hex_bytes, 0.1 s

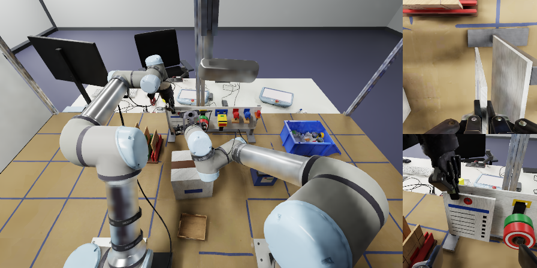R -70 596 619, -21 50 84, 97 0 25, 87. L -167 660 799, 17 99 1, 0 -1 100, 8. Camera 926, 0 73 68, 100 0 0

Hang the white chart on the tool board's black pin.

80080080080080080000D800800800800800800FF9
